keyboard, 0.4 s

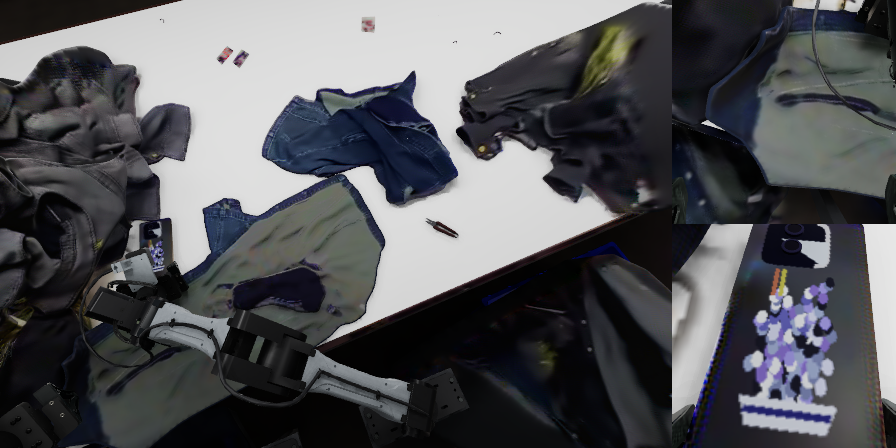R -418 808 257, -30 60 74, 92 -1 39, 81. L -421 576 -38, -26 91 32, 76 -1 65, 98. Camera 826, 0 90 43, 100 0 0

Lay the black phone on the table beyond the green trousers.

R> d10 r55 w20 i1 e2 j5 x40
